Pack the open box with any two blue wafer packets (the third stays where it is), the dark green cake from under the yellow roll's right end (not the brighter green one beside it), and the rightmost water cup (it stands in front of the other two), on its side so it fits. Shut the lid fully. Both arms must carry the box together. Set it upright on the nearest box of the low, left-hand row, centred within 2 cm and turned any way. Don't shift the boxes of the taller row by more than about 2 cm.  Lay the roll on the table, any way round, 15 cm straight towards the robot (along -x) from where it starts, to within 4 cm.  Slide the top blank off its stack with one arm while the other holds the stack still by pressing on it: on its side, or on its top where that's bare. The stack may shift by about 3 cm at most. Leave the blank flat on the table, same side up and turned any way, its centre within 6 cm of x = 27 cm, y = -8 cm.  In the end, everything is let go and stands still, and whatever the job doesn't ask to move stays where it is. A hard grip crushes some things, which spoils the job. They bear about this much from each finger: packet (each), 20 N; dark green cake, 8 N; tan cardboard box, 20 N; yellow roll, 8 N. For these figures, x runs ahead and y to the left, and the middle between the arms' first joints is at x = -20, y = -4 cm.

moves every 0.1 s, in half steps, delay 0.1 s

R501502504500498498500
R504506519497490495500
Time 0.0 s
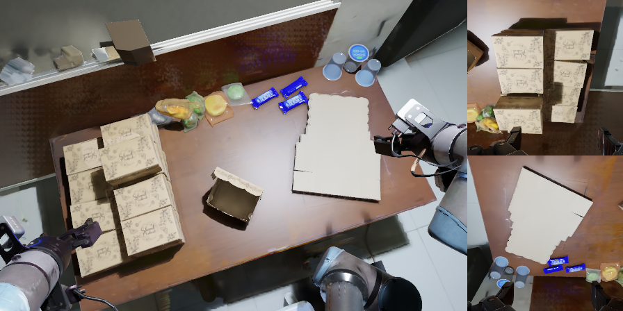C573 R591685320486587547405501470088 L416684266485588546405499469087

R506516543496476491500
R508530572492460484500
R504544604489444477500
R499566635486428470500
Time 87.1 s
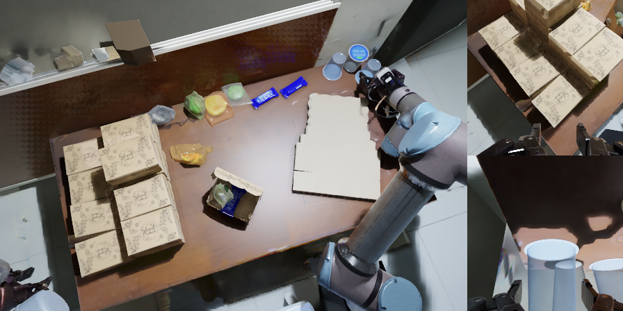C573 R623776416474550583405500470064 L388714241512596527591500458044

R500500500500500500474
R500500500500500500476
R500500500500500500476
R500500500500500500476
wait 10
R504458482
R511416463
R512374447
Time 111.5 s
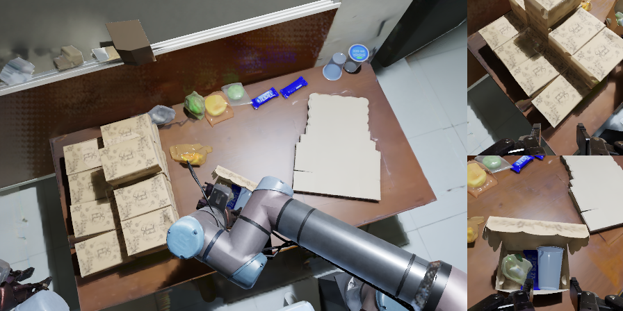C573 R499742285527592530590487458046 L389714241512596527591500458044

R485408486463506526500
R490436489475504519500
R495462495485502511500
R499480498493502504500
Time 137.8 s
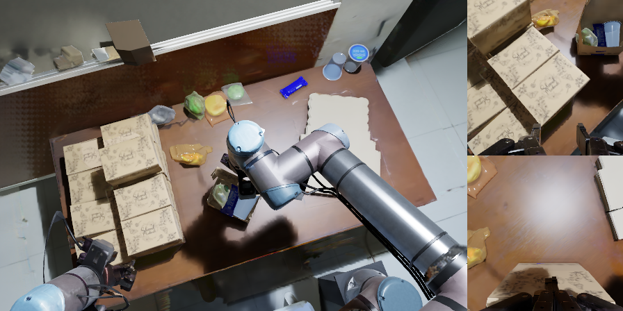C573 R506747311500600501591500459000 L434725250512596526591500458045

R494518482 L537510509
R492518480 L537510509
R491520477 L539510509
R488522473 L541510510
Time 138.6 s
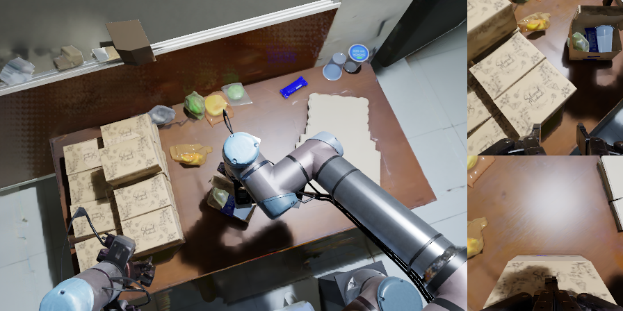C573 R504751305500600501591500459000 L444727252512596526591500458045

R489520475 L537508509
R489520475 L537510509
R489522475 L537510509
R490526473 L541510510
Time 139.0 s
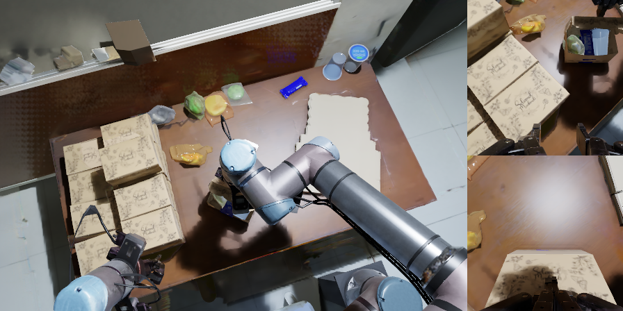C573 R503753302500600501591500459000 L449728253512596526591500458045

R490528471 L545510509
R488530471 L547510509
R488530471 L547512509
R490528471 L545512509
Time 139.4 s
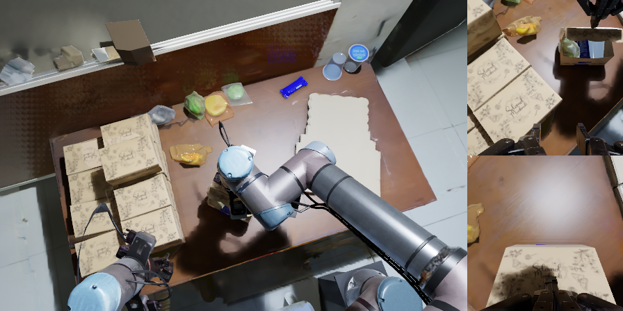C573 R501755299500600501591500459000 L454729254512596526591500458045

R491524475 L537510509
R492524480 L535508508
R494524482 L531508507
R495526485 L531508507
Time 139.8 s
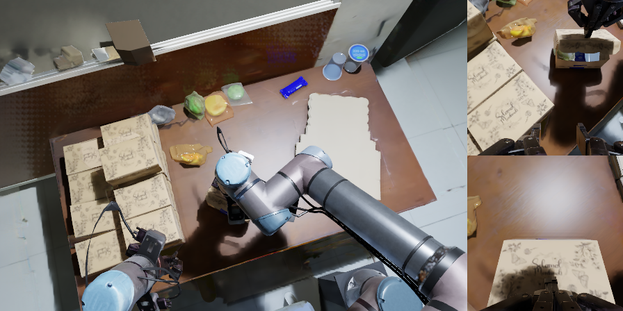C573 R500758297500600501591500459000 L459730255512596527591500458045

R497526487 L529508507
R497524487 L527508506
R496524489 L523506505
R496522489 L522506503
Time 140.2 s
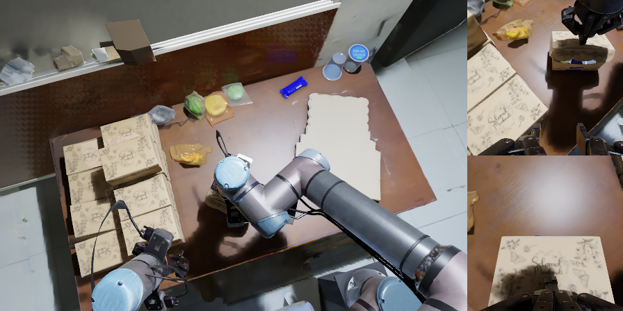C573 R499761295500600501591500459000 L462731256512596527591500458045

R498520489 L520506503
R498518491 L518506502
R498516491 L518506504
R498516491 L516504504
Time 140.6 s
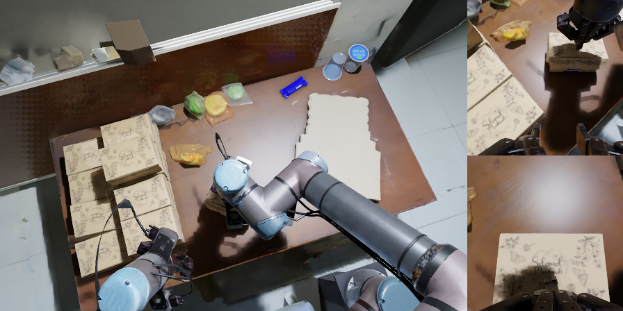C573 R499763294500600501591500459000 L465732256512596527591500458045

R500514492 L514504503
R499514494 L512504503
R499512494 L512504503
R499512494 L510504502
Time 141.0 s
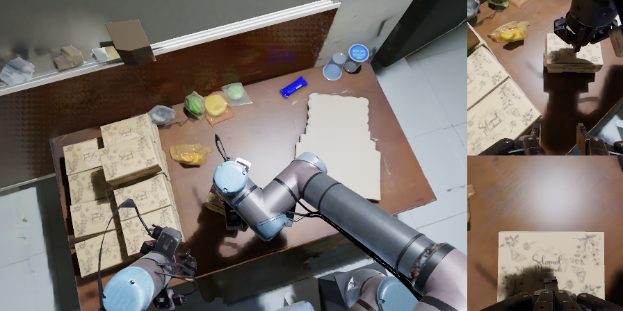C573 R499764294500600501591500459000 L466732257512596527591500458045

R499510494 L510504502
R499510494 L510502502
R499510494 L510502502
R499510494 L510502502
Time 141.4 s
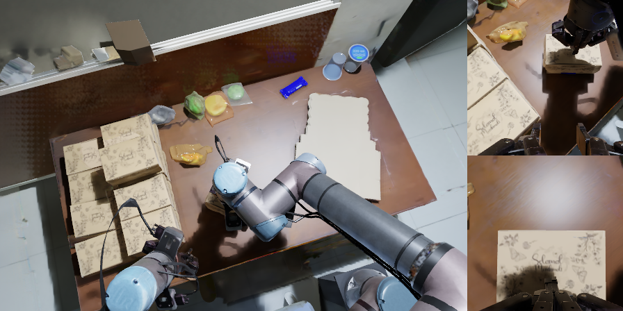C573 R498765293500600501591500459000 L468733257512596527591500458045

R499510494 L508502502
R501510494 L508502502
R501510494 L508504502
R501510494 L508504502
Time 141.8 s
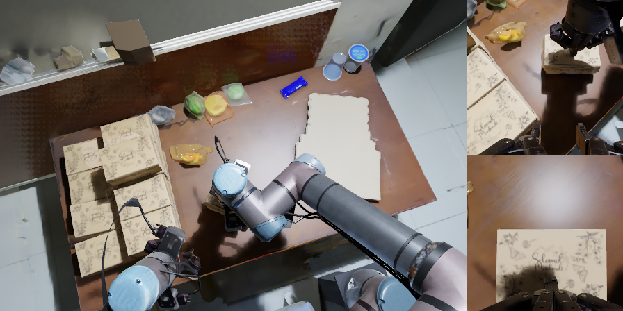C573 R498765293500600501591500459000 L469733257512596527591500458045

R499510496 L508504502
R499510496 L506502501
R501508496 L504502501
R501506496
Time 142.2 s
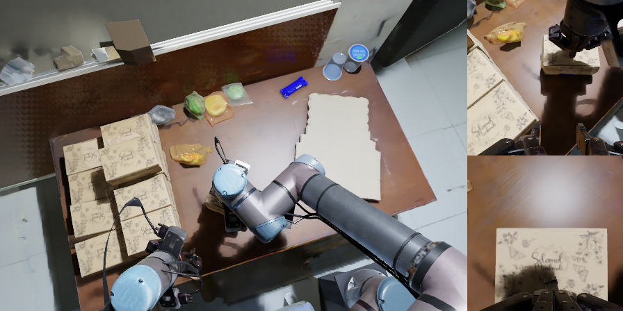C573 R498766293500600501591500459000 L469733257512596527591500458045

R501506496
R501504496
R500504498
hold
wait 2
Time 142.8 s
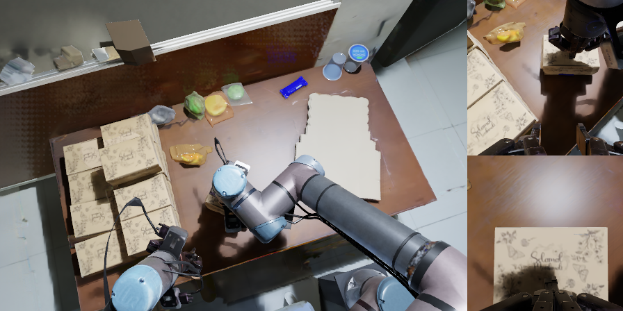C573 R498767292500600500591500458000 L470733257512596527591500458045

hold
hold
R500502500
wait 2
R500504500
R500506500
R500506500
R500506500
R500506500
R500504500
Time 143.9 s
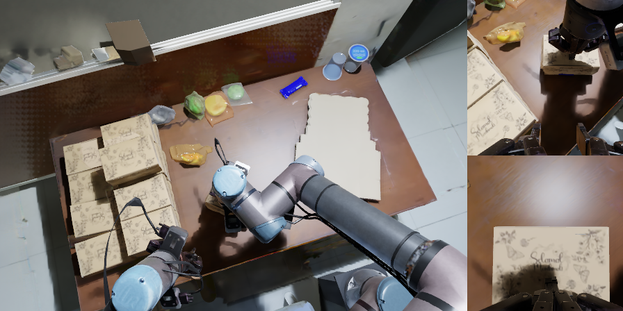C573 R498768292500600500591500458000 L470733257512596527591500457045

R500506500
R500506500
R500504500
R500506500
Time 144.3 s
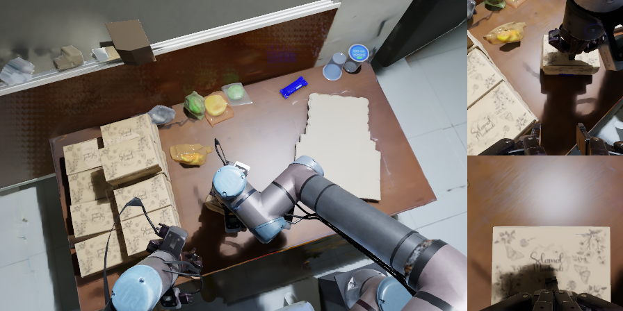C573 R498768292500600500591500458000 L470733257512596527591500458045

R500506500
R500504500
R500506500
R500506500
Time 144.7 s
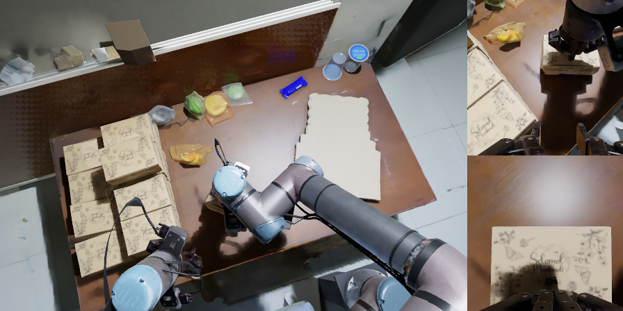C573 R498769292500600500591500458000 L470733257512596527591500458045

R500504500
R500506500
R500506500
R500504500
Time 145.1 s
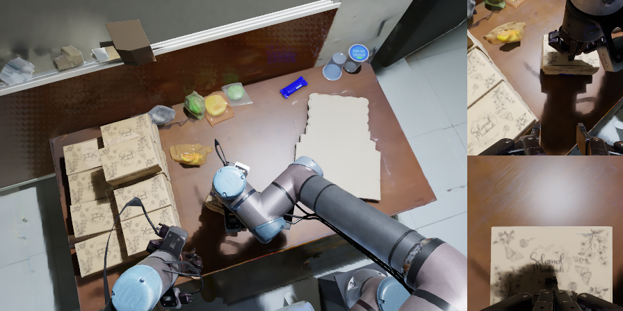C573 R498770292500600500591500458000 L470733257512596527591500458045

R500506500
R500506500
R500500500
hold
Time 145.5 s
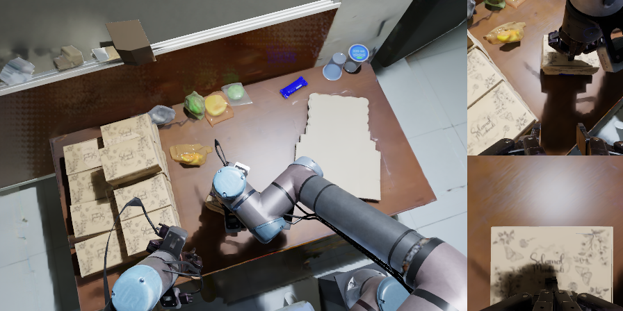C573 R498770292500600500591500458000 L470733257512596527591500458045

R500498500
R502496499
R502494499
R502492499
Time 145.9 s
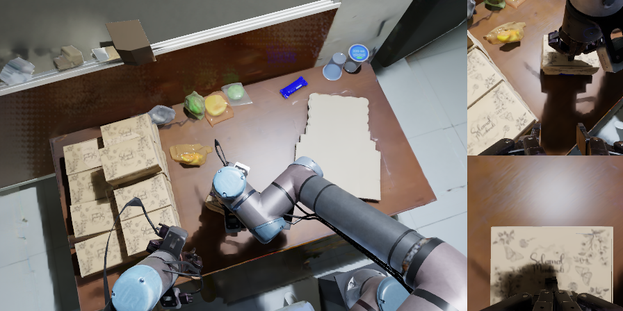C573 R498770292500600500591500458000 L470733257512596527591500458045

R502490499
R500492500
R500492502
R498494501
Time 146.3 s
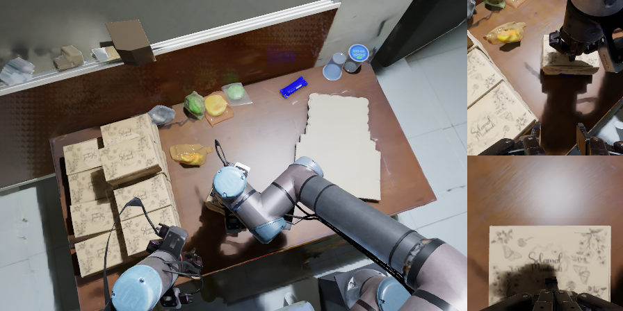C573 R499770292501600500591499458000 L470733257512596527591500458045

R498494501
R503474513
R509454523
R509456523
R508466518
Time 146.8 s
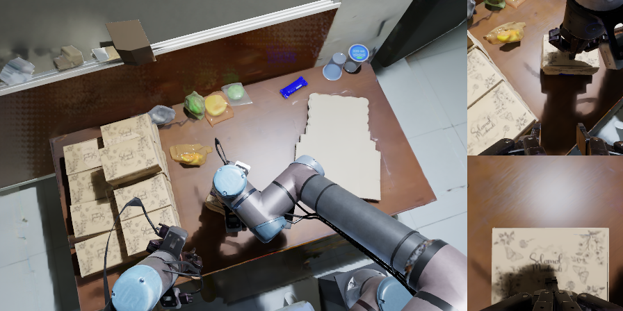C573 R499767293501600500591499458000 L470733257512596527591500458045

R505480512
R503490507
R501494504
R501496502
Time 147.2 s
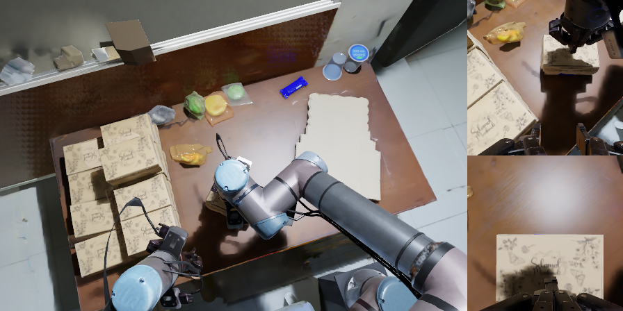C573 R499764295501600500591500458000 L470733257512596527591500458045

hold
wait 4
R503502505 L509508504
R508502510498500501500 L519514508
R513502515 L528522513
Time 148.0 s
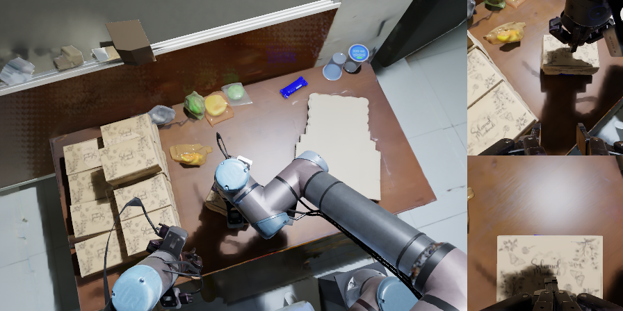C573 R500764295500600500591500458000 L470733257512596527591500458045

R514502520495500503500 L531528516
R516502520493500503500 L533530516
R518502521493500503500 L535532516
R518500521493500503500 L535532516
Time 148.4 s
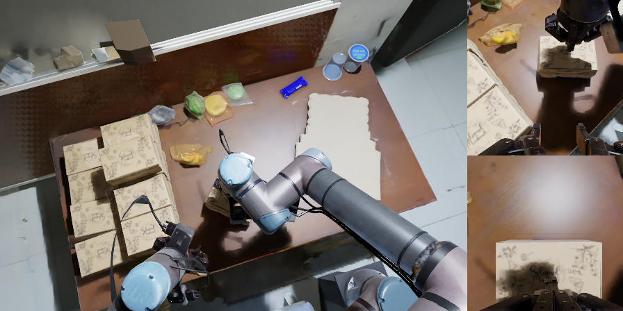C573 R501764297500600499591500458000 L473736259513596527591500457045

R514500518493500503500 L530528513
R514502518493500503500 L530528513
R514502518493500503500 L532528514
R514504520493500503500 L534530514
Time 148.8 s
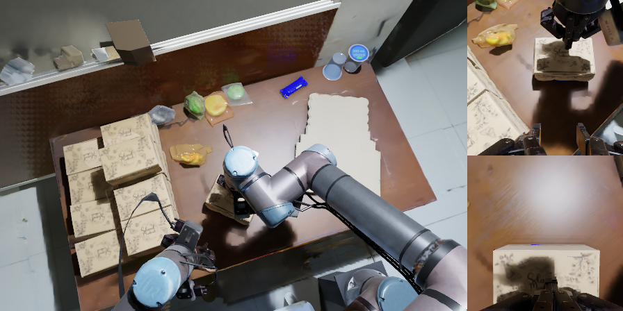C573 R503764300498600496591500459000 L477739261513596527591500457045

R514506520493500503500 L535530516
R514506520493500503500 L535532516
R514506520493500503500 L535532516
R514506520493500504500 L535532516
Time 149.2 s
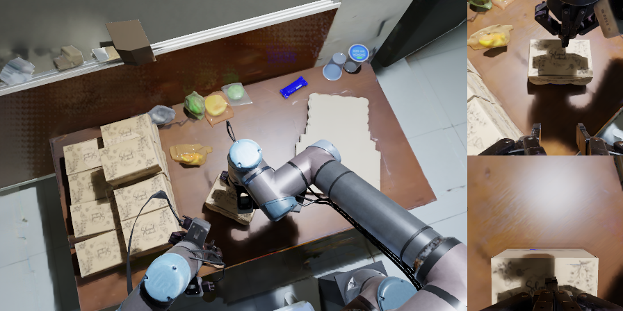C573 R505764302497600494591500459000 L481742263513596527591500457045

R512506517495500503500 L530528513
R510506517495500503500 L528530513
R510508517495500503500 L527530515
R510508517493500503500 L527534517
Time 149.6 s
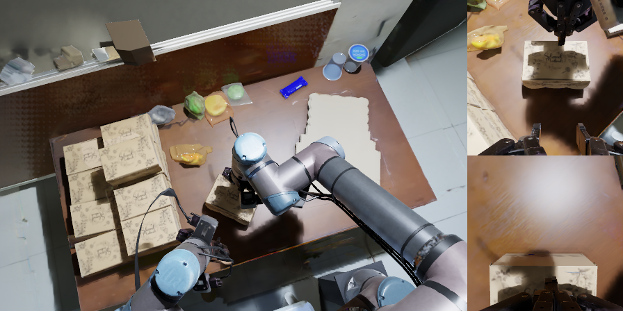C573 R507764304496600491591500459000 L485745265513596527591500457045

R512510517493500503500 L526536519
R512510517493500503500 L528538519
R512510519493500503500 L528538519
R512510519493500504500 L528538519
